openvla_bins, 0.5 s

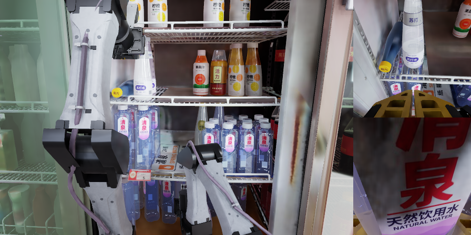R 50 339 994, 5 -5 100, 100 0 -5, 57. L -119 -162 628, 3 12 99, 100 1 -3, 0. Camera 651, 0 -97 -22

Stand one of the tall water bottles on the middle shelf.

125 114 114 128 132 115 82 128 128 128 126 127 128 0
